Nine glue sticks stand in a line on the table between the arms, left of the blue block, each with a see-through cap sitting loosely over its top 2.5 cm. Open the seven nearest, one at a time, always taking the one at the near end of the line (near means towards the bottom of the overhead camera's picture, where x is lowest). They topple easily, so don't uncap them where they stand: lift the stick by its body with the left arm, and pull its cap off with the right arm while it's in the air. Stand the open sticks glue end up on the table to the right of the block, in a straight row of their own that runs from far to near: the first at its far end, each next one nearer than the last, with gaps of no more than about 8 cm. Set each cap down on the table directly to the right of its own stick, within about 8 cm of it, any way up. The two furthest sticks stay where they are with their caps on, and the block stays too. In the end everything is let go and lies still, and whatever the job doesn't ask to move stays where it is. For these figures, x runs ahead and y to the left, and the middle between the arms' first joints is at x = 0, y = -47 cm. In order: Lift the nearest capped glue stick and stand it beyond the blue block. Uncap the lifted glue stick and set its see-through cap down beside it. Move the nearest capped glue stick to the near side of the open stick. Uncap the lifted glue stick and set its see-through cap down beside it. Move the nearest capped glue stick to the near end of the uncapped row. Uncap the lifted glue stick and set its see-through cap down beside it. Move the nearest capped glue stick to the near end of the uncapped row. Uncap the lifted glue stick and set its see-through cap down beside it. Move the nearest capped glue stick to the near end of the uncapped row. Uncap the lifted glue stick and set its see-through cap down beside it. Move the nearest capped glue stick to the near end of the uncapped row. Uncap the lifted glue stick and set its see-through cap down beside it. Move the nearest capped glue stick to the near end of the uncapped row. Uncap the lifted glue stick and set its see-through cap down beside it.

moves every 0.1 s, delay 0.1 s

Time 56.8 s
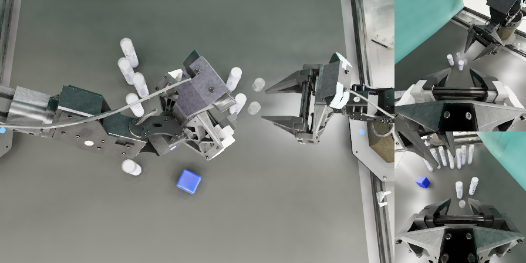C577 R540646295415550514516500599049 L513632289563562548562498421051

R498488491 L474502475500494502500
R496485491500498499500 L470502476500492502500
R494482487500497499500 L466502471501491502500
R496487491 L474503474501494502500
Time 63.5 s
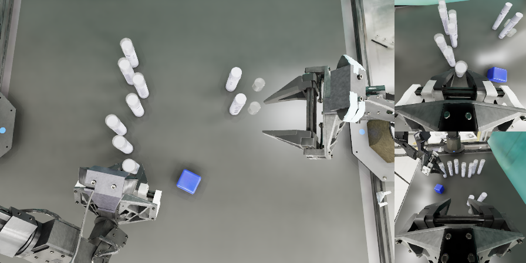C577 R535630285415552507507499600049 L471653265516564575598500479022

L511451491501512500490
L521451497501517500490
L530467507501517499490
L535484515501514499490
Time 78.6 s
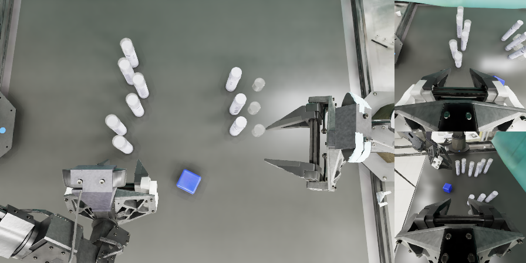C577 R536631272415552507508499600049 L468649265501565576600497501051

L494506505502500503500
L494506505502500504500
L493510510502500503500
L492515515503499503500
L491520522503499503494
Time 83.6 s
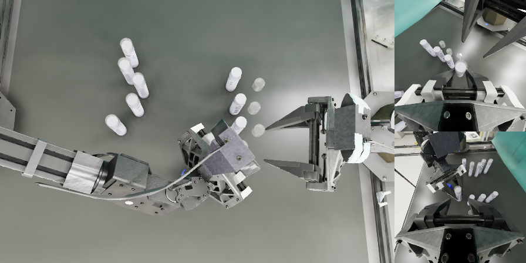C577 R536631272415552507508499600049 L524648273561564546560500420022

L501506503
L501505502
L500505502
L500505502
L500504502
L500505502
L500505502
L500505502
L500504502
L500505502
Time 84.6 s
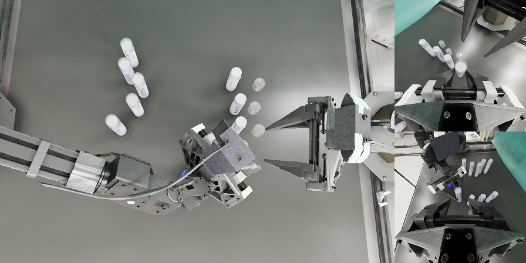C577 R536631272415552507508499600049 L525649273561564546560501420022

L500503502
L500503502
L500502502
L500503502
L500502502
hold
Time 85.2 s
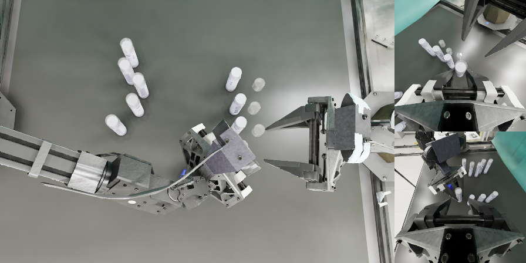C577 R536631272415552507508499600049 L525649274561565546560501420022

hold
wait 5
R495503500
R489506500
R482511501
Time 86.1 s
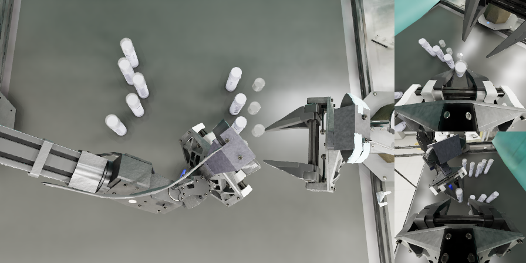C577 R534631271415552506507500600049 L525650274561564546560501420022

R477512502
R478512503
R481511503
R484509503
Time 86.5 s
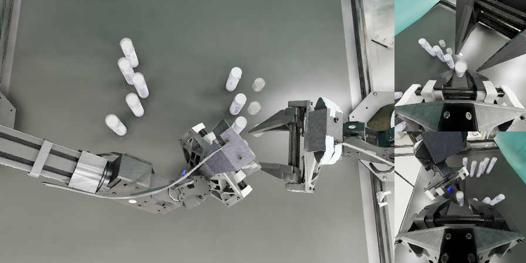C577 R527636271415552507508500600049 L525650274561565546560501420022

R485507503
R490504503
R494500502 L501497503
R496498501500500501464 L502496506
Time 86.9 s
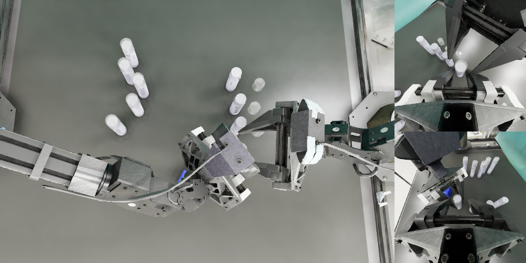C577 R524638272415553507507499600049 L524651272560565546560501420022

R497498501500500501464 L502496506
R498498501500500501478 L501497505
R499499502500501500491 L501497502
R499499502500501500491 L501497501
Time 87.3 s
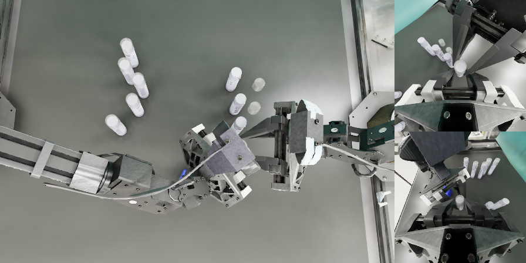C577 R524638272415552506507499600024 L524650274560565546560501420022

R500500502500501500491 L501497501
R500487502 L501497501
R499472501 L501497501
R506464501 L500497500
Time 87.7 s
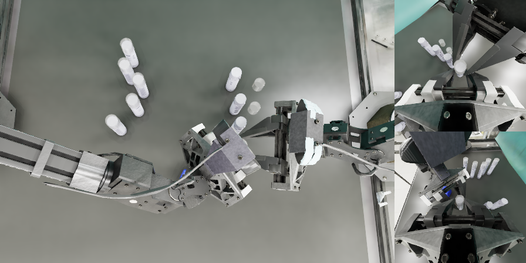C577 R524635272416553507506497600024 L525650274560565547560501420022

R512462501497501502490 L500497500
R524480500496501501490 L500497499
R533497498496501501490 L500497499
R541512499 L500497499
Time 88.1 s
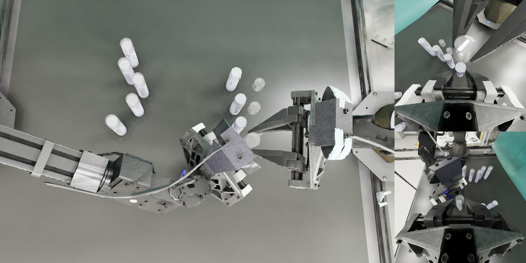C577 R530626272414551507507499600024 L525650274560565547560501420022

R529512500 L500497499
R519523501 L499503499
R515535502 L499509499
R516543502 L499515499
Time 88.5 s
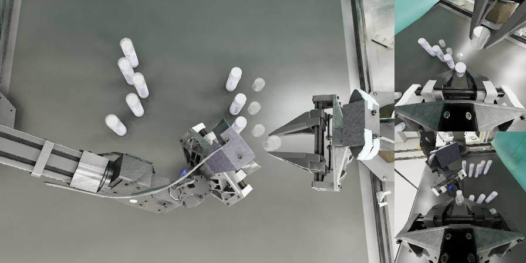C577 R538632272414551507509503600024 L525650274561564546560500420022

R512531501504498498490 L497515499
R507532501504498498490 L496515500
R504538502503499499490 L496516500
R504545502503499499490 L494520500
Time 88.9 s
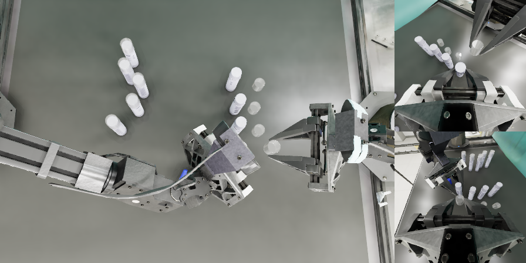C577 R540643272414551507510502599024 L526653274562563546560499420022

R504532501504497499490 L494516500
R505531502503497499490 L494518500
R505537502 L494521501
R506536504 L494524501
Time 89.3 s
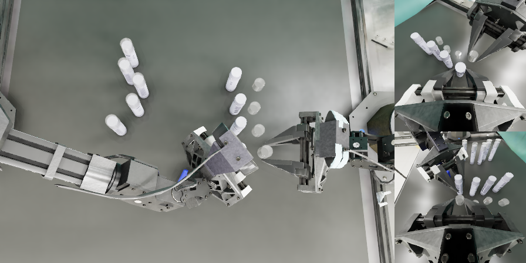C577 R540655271415552507508501600023 L526657274562563546560499420022

R506527505503499499490 L493525500
R506522505 L493519500
R506520506 L492517501500501503490
R506512505 L491517500500501504490
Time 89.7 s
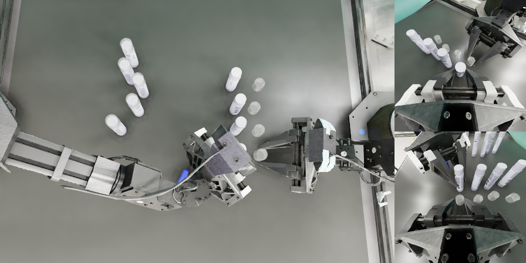C577 R540664271415552506507499600023 L527658274564562546560498420022

R505505505 L491517500500500504490
R505503505 L490517501500499504490
R505503505 L490517501500499504490
R506503505500502498514 L493512501500499504514
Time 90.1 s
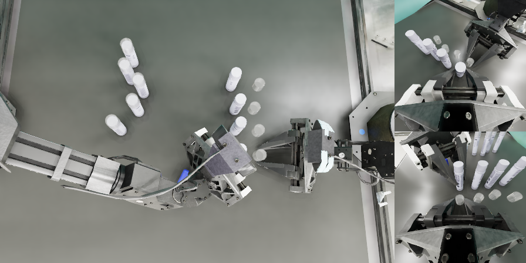C577 R540664271414551506507499600023 L527658274564562546559498420022

R506503505500501498505 L495506501500500504509
R505503505501501499512 L496506501500500504516
R504502505501501499508 L497503500500500502510
R505501505500502499506 L498502501500500501506
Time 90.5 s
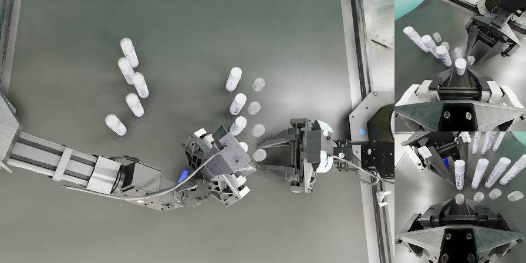C577 R540665271415552506507499600037 L526660273562564545560499420040

R504500505 L499501501
R503499504 L498501501
R503499504 L499501501
R505492504 L496486499
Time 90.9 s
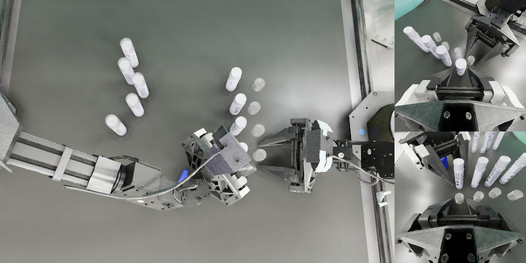C577 R540666272415553507507499600038 L526660274562564545560499420041

R507486504 L494472497
R506488503 L495472496
R509488504 L492465493
R511486505 L489461491
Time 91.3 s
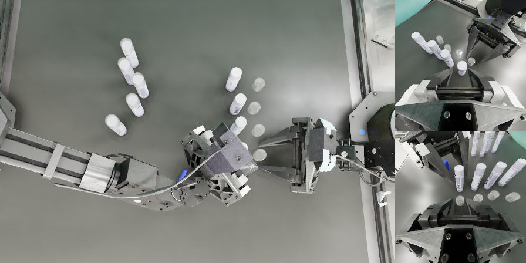C577 R540661271415552507508500600038 L525654274561565546560501420041

R512483504 L486455488
R511489504 L488470489
R510488503501500499511 L477479491500498500511
R509483501501500499511 L465484494500495501511
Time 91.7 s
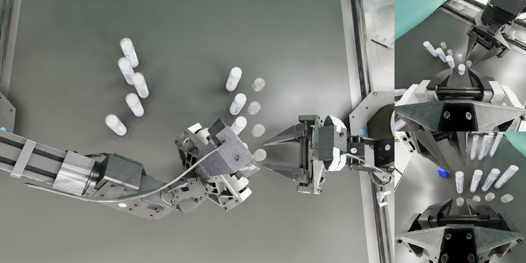C577 R542656271415552507508500600043 L522643272561564547561500421046

R509480500501500499506 L458482494500493501506
R505480497 L455487495500492501500
R500480494 L453493497500491501500
R496480491 L452497498501492501500
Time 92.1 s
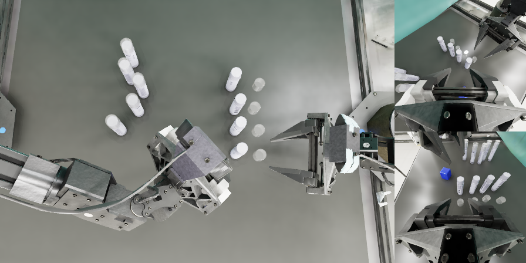C577 R543648270415552507507498600048 L508638271556564553569499428051

R497486493 L464499499501495501500
R496486492 L465499499501495501500
R494485491 L459500501501493502500
R493481488 L453500500501492502500
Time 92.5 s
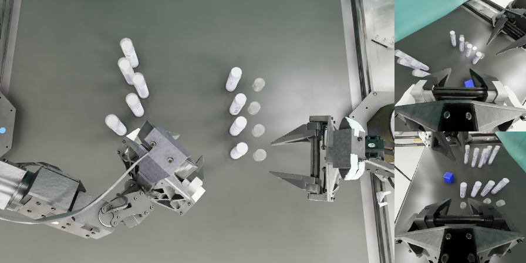C577 R541643266415552507507498600048 L496637272551564558576499435051

R495486492 L465501499501494502500
R495487492 L464501499501494501500
R495486492 L459501501501493501500
R494484490 L452502501501492502500
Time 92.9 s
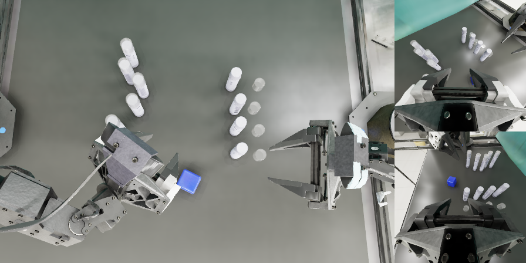C577 R539638263415552507507498600048 L484636272545564562582498442051

R496488493 L464502500501495502500
R496490494 L464506503501494502500
R495489494 L459509505501492502500
R495487493 L454512505502490503500
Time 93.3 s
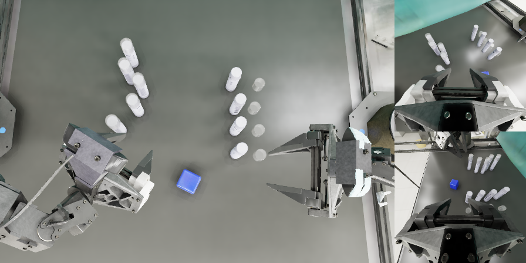C577 R537634261415552507507499600048 L473636273539564566587497451051

R497490495 L465509503502493503500
R498493497 L475516506502494503500
R498494498 L480522509502494503500
R498494498 L481525510502494503500
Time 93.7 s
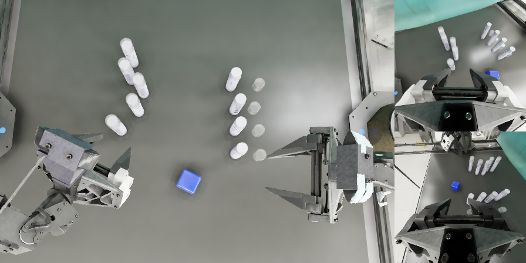C577 R536632259415552507508499600048 L465639274534564569591496459051

R498495498 L483526509502496504500
R499495497 L485523509503497504500
R499496498 L487518507503497504500
R499497499 L488516508503497504500
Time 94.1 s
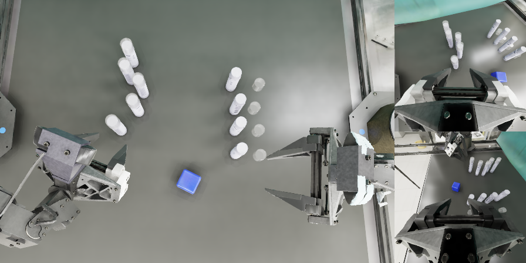C577 R536631259415552507508499600048 L462644275530565570593496463051

R499498500 L490516507503498504500
L490516508503498504500
R499498500 L490516508503498504500
L490516509503497504500
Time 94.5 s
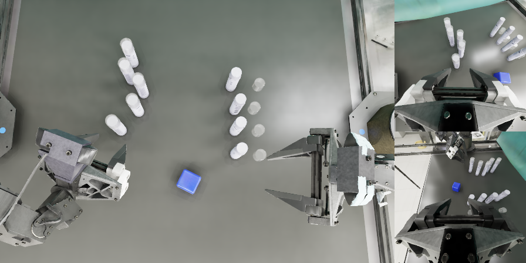C577 R536631259415552507508499600048 L461647275529565571594496465051

L490515509503498504500
L490512508502498504500
R499498500 L491509507502499503500
L491508507503499503500
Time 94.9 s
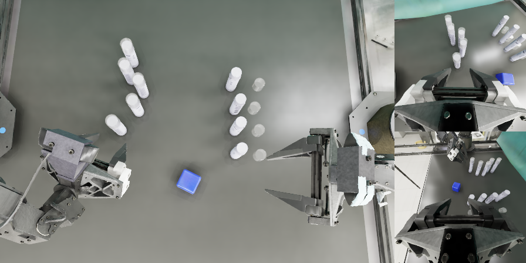C577 R536631259415552507508499600048 L461649276528565571594496466051

L491508506503500504500
L492507507503500504500
L492507507503500504500
L491507506503499504500
L491507506503499504500
L491507506503500504500
L491507506503500504500
L491507506503500504500
L492507506503500504500
L491507506503500504500
L492512511503500504500
L492516516503500504500
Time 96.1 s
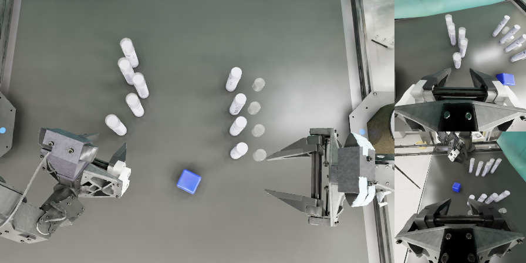C577 R536631258415552507507499600048 L461649276528565571594496466051

L493522523503499504495
L494525526503499504495
L494524525503499504500
L494522522503500504500
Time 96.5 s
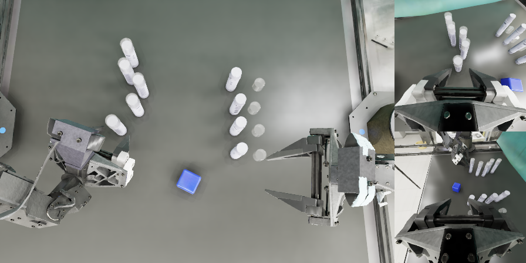C577 R536631258415552507507499600048 L462655283528565571594496467047

L494519519503500504500
L494518517502500504500
L492514514502500504500
L491510510502499504500
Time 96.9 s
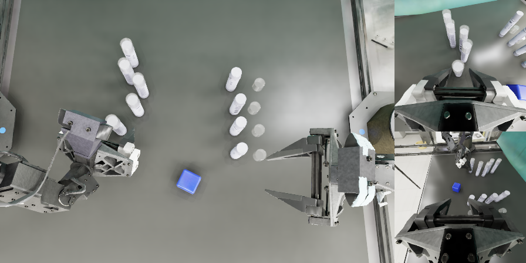C577 R536631258415552507507499600048 L464658287528565571594496466047

L490508507503499504467
L489507506503499504467
L490507505502500503481
L490507505502500504493
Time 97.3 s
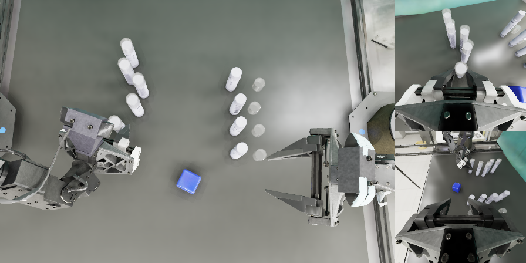C577 R536631258415552507507499600048 L464659287528564571594496466022

L490507505503500504493
L489507505502499504493
L488494501502499504490
L486480496502499504490
L489466491502502503490
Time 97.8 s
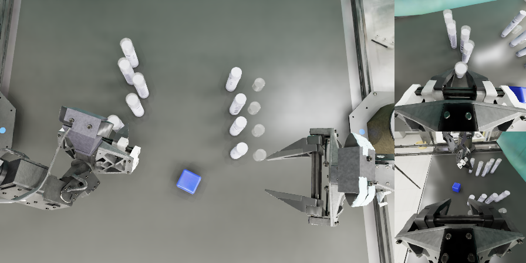C577 R536631258415552507507499600048 L462656287526564572595499468021

L493458485502504501490
L504454481501508501490
L514452479501512501490
L525468482501512501490
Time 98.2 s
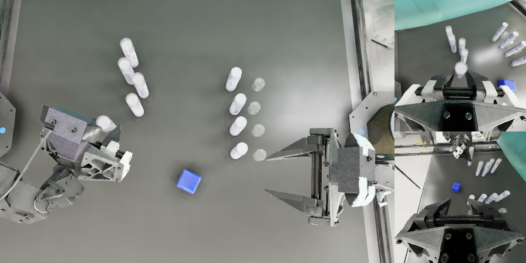C577 R536631258415552507507499600048 L464640282532564570591500459021

L532485484501510501490
L535495486501509501490
L537501488501509501490
L538504490501509502490
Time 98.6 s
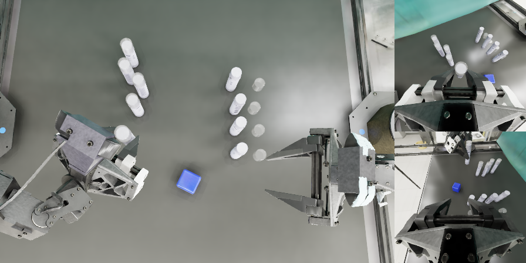C577 R536631258415552507507499600048 L476635276541564565585498448021

L539505490502509502490
L539505490502508501490
L539505489502508501490
L539505490501509502490
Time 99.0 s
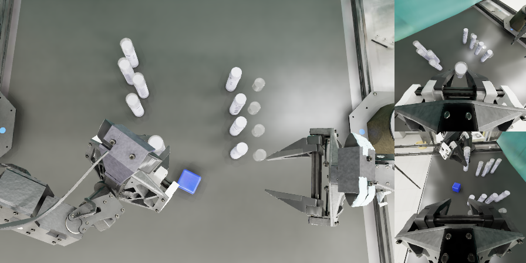C577 R536631258415552507507499600048 L491635272547564561579499439021

L539505490501509502490
L539504490501508501490
L539504489501508501490
L539507488501509501490
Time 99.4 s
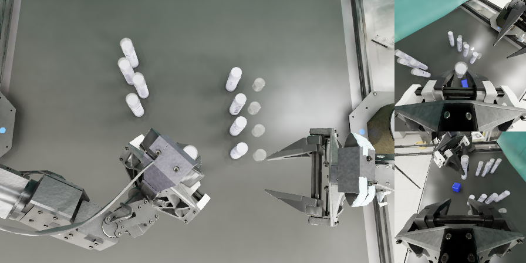C577 R536631258415552507507499600048 L505635268553564555573499431021

L539510488501509501490
L532510490500507501490
L526514491500507501490
L522518492500506501490
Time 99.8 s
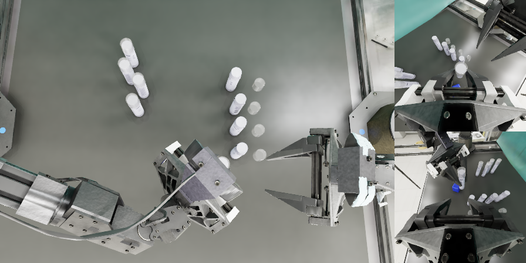C577 R536631258415552507507499600048 L517638264558564550565499424021

L519520493501506501490
L512513495501504501490
L508513497
L507512498501502500490
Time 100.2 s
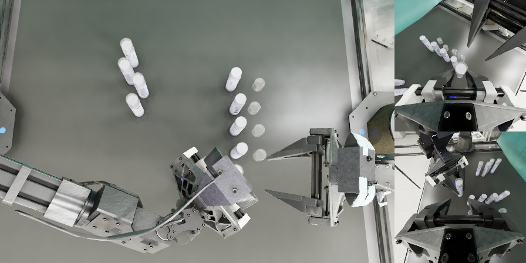C577 R536631258415552507507499600048 L522643262560565547562500421021

L506513498
L505511499
L504510499
L503509500
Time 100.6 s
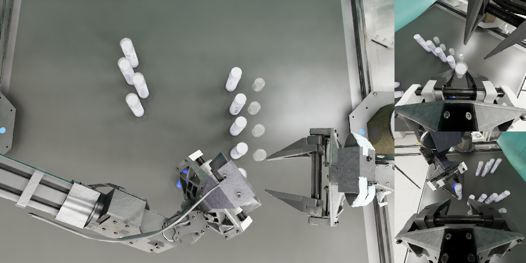C577 R536631258415552507507499600048 L524646261561564546560500420021

L502510500
L502510500
L502507500
L501505501
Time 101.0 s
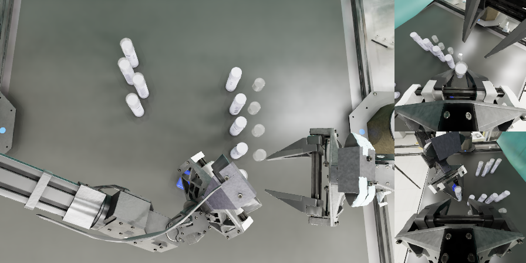C577 R536631258415552507507499600048 L525649260561564546560500420021

L500502501
hold
hold
hold
L499502501
L500502501
L500502501
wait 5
R495503500
R488506499
R480510498
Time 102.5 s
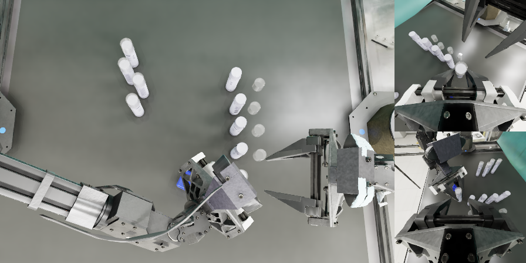C577 R534631258415552506507499600048 L525650261561564546560501420021

R476512498
R477512500
R480511500
R483510501
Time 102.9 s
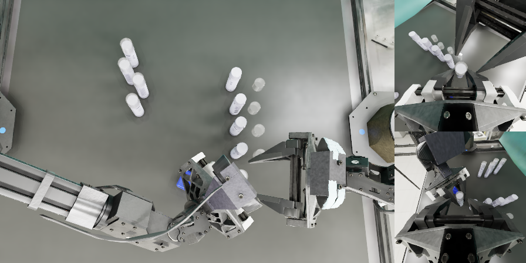C577 R527636257415552507507499600048 L525650261561564546560501420021

R484508501
R490505501 L500499502
R494502500 L502496506
R497500500499500500465 L503496508
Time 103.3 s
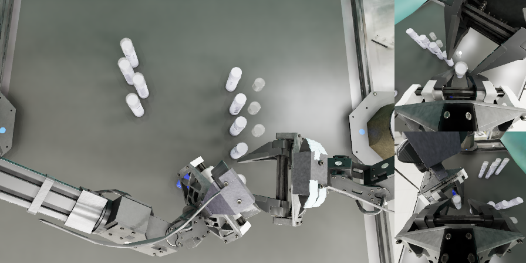C577 R524638258415552507507498600048 L524651258561565546560501420021

R497500500499500500465 L503496508
R498500501500501500478 L501496506
R499500501500501500490 L501496500499501499504
R499500501500501500491 L500497500499501500490
